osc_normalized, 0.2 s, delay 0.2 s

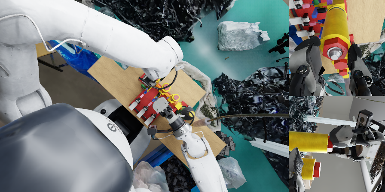R 306 -41 342, 12 99 1, -17 1 99, 99. L 377 29 342, 4 1 -100, 99 -13 4, 35. Camera 241 -31 985, 6 6 -100, 69 -73 0

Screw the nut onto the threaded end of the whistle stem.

[0.000, 0.000, 0.000, 0.000, 0.000, 0.000, -0.67, 0.001, -0.002, 0.001, 0.004, -0.006, -0.184, 1.00]
